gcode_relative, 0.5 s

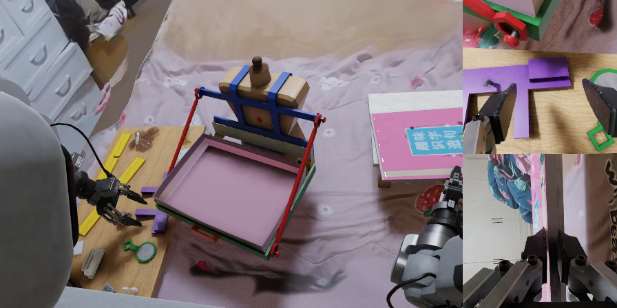R 562 -452 130, 94 -31 -14, -13 4 -99, 12. L 418 308 108, 8 -55 -83, -99 -13 0, 61. Camera 1 -193 860, 61 29 -74, 19 -96 -22

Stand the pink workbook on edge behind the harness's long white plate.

T1 G91 G1 X-0.3 Y0.6 Z57.4 A0.2 B0.2 C0.1 S0.0
T2 G91 G1 X0.0 Y0.0 Z0.0 A0.0 B0.0 C0.0 S61.2
